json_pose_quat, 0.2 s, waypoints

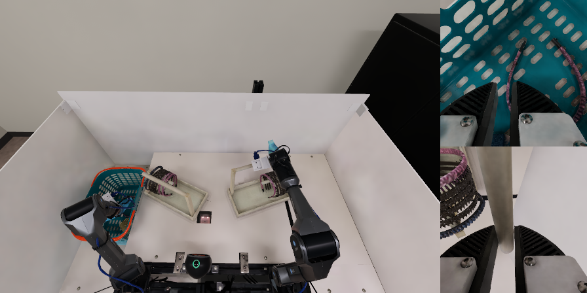R 429 -295 241, 57 -25 -78, 82 28 50, 17. L 300 517 -89, 32 33 -89, 72 -69 0, 15. Camera -61 -38 923, 64 0 -77, 1 -100 1
{"right": {"position": [0.429, -0.295, 0.241], "rotation": [0.317, 0.593, 0.735, 0.087], "gripper": 0.017}, "left": {"position": [0.300, 0.517, -0.089], "rotation": [0.093, -0.893, -0.383, -0.219], "gripper": 0.015}}

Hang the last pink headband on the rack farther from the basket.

{"right": {"gripper": 0.000}, "left": {"rotation": [0.093, -0.893, -0.384, -0.218]}}
